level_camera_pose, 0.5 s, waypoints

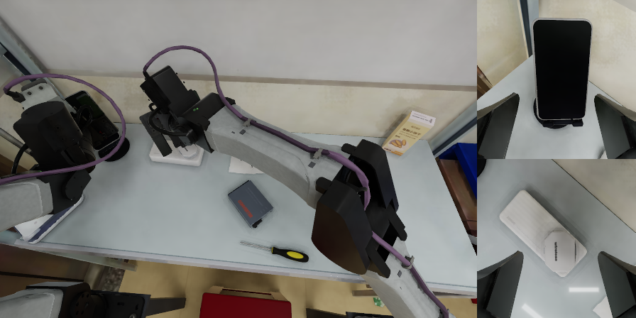R -160 456 356, -43 67 60, 81 0 58, 87. L -389 410 350, -53 23 82, 83 -9 56, 87. Camera 560, -2 85 52, 100 3 0
R460614339457567560581500558087 L403602337447523582583491556087

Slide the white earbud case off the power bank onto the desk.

R460624339456567560580499559071 L402603338447523582583491556087
